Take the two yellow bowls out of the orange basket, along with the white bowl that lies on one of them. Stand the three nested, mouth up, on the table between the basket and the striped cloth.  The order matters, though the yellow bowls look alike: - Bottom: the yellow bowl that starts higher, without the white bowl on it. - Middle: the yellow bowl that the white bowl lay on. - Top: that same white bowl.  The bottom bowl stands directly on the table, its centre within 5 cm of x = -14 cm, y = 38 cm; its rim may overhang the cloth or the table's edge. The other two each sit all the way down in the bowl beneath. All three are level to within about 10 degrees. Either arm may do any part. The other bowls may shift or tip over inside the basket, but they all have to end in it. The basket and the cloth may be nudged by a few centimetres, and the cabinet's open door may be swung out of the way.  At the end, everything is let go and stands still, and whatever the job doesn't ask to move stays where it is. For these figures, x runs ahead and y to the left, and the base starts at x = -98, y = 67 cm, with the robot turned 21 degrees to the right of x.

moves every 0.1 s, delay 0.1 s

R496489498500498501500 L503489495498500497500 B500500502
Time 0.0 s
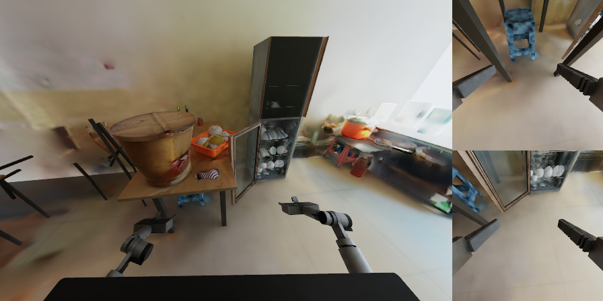C531 R595680383498569572600499504092e602635257 L403689368500566575600498501092e398638238 E500532

R490479496499497503500 L504479489495500496500
R487472495499496504500 L507468482492500493500
R486466495500495504500 L509458477491500491500
R485464495499494504500 L511449477491500489500
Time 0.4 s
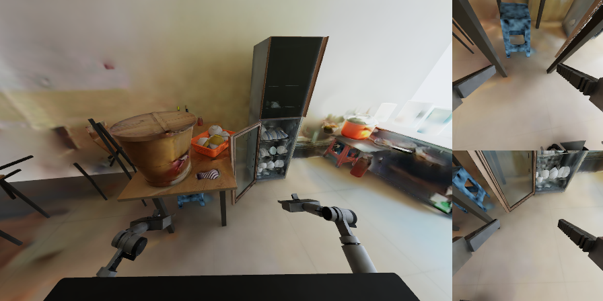C531 R590671381491570571600503509092e603635258 L407677362507571570599488501092e395637240 E500532

R485463495499494504500 L513447476490499488500
R485464494499495504500 L516447476490500488500
R485464494499495504500 L518449475489500489500
R485463495499494505500 L525453476489500489495
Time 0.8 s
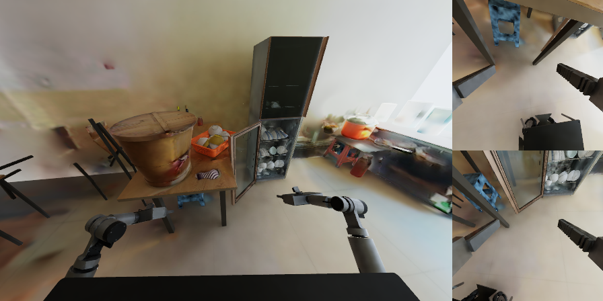C531 R584655379481570569598509518092e606633264 L415655352522579557595470505092e393636252 E500532

R485463495499494505500 L530454476489500489495
R485463495499495504500 L536462476489500489493
R485464494499495504500 L541464479490500489495
R486464494499494505500 L547469481491499489491
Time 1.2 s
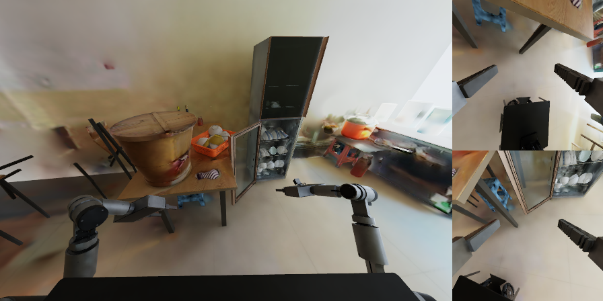C531 R578639377470570565595516526092e607629273 L430637341537582544588454511084e402631270 E500532

R486464494499494505500 L549474481491499490493e548486523
R486466494499495504500 L552479483492500490489e549487514
R486467495499495504500 L554483483492500491492
R488473496499496503500 L554485483491500491489
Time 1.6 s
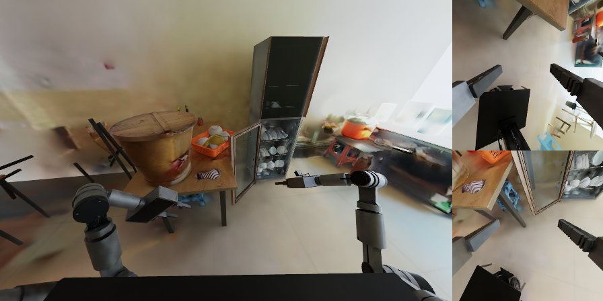C531 R573624374460568561591523534092e607624282 L454625333551580534580442517071e421626279 E500532

R491478497500497502500 L554486484492500491492
R495488498 L556486484492499491489
R498497499 L556487484492499491492
L550488486492500492491
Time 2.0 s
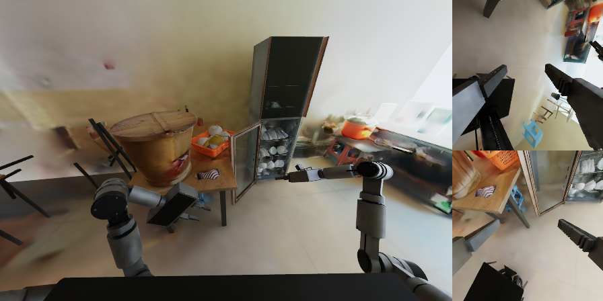C531 R571616373457567560590524537092e607620288 L479619326562575524571434525056e437621278 E500532

L545489487493500493494e515496494
L531493491495499495494e502500498
L520496493497500497500
L509500497
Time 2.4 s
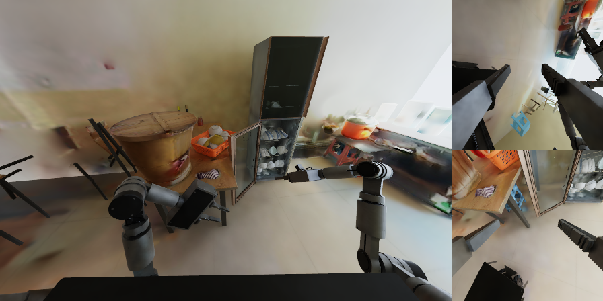C531 R570616373457567560590525537092e607620288 L496613321569570518564429530046e444619275 E500532

hold
L497502501
L497502501
L498502501
L498503501
L498503500
L498502500
L498502501
L497503501
L497502501
L498502501
L498502501
R500494500e500493500 L498496500e499494500
R500486500e500486500 L498489500e499487500
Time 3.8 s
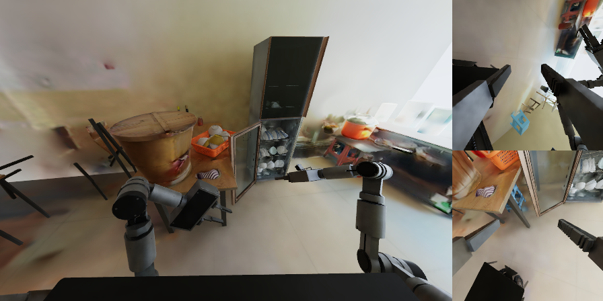C531 R570616373457568560590525537092e607620288 L498613321570570517563429531045e445619275 E500532

R500483500e499481497 L497486501e497482497
R500481500e499479497 L497484501e498480497
R500482500e500481499 L498484501e499481499
R500483501e499481496 L498486501e496482496
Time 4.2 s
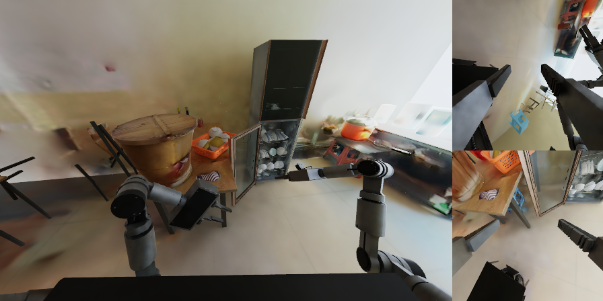C531 R570615372457567560590525536092e607620287 L498612320570570516564429531045e445618275 E500532

R500482500e499479496 L498484500e496480496
R500482500e500480498 L498484500e498481498
R500482500e500481500 L498484501e499482500
R500482501e499481497 L497486501e497482497
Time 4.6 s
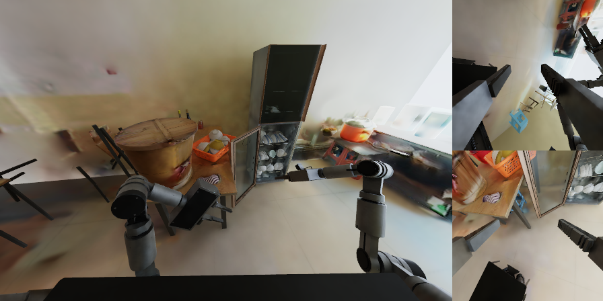C532 R570616372457567560590525536092e607621287 L498613319570570516563429531045e446620274 E500532

R500481500e499479497 L497484501e497481497
R500482500e500481499 L498484500e498481499
R500483500e500481496 L498486501e497482496
R500481500e499479496 L497484501e497480496
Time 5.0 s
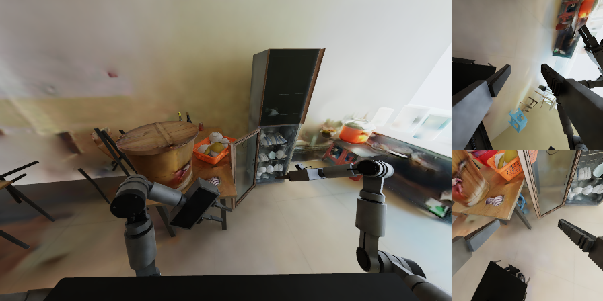C533 R572617367457568560590525535092e607622282 L499614315570569516564429530045e446620271 E500532

R500482500e499480498 L497484500e498481498
R500483500e499480495 L498486501e496482496
R500481500e499478495 L498484501e496480496
R500486500e500484497 L498489501e497485498
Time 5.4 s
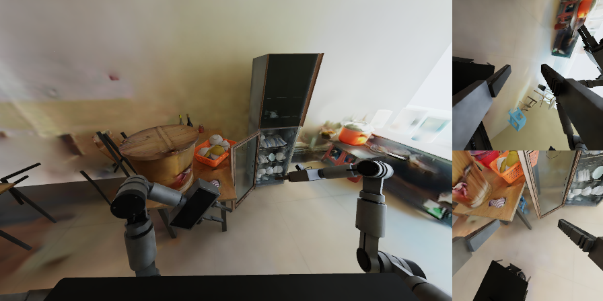C532 R568617370457568560590525535092e603622284 L495614318570569516564429530045e442621274 E500532

R500494500e500493499 L498496501e499493500
Re500498499 L498501500e499498499
Re500498499 L497502500e498499499
Re499498499 L497502501e498499499
Re499498499 L498502501e498499499
L498501501
L498502501
L498502500
L497502500
L497502501
L498502501
L498502501
L498502501
L498502500
L497502500
L497501501
L498502501
L498502501
L498502501 B504496503
L498502501 B507493508
L498502500 B510489511
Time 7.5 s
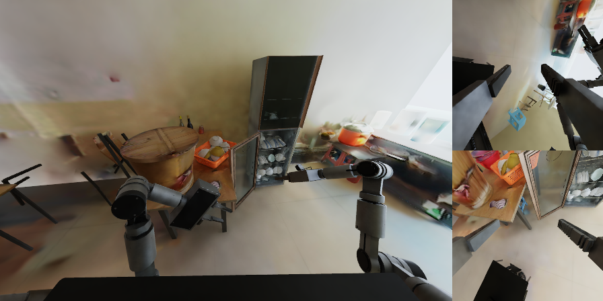C531 R573616372457568560590525536092e609621287 L501613320570569517563429531045e448619274 E500532

L497502500 B512487513
L497502501 B513486514
L498501501 B513486514
L498501501 B513486514
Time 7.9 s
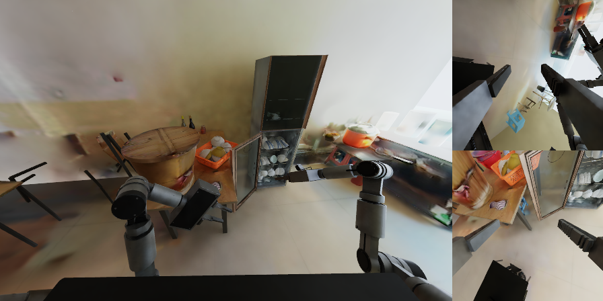C531 R571619374456568559589525538092e609623289 L500616321570569517563429531045e448622275 E500532

L498502501 B512486514
L498502501 B512486514
L497502500 B512486514
L497502500 B513486514
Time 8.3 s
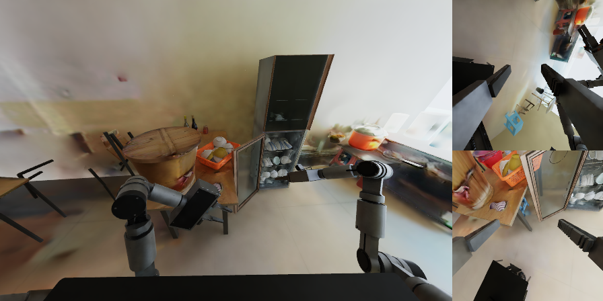C531 R571617372457568560590525537092e608621287 L499614320570569517563429531045e447620275 E500532

L498502501 B513486514
L498502501 B513486514
L498502501 B512486514
L498502501 B512486514
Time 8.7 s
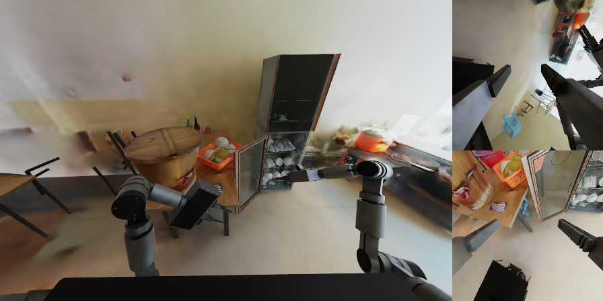C532 R571617372456568559589525537092e608622287 L499614320570569517563429531045e447620274 E500532

L497502501 B512486514
L497502500 B512486514
L498502500 B513486514
L498502501 B513486514
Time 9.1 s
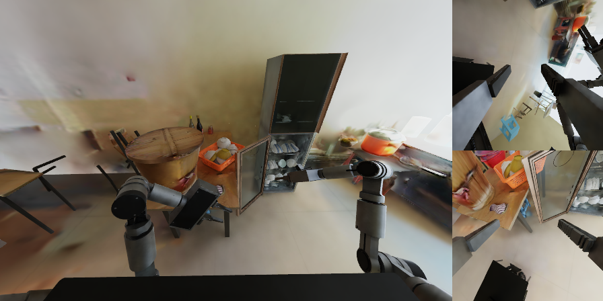C532 R573621367456568559589525537092e610626282 L502618314570569517563429531045e449625268 E500532

L498502501 B513486514
L498502501 B513486514
L498501501 B512486514
L497502500 B512486513
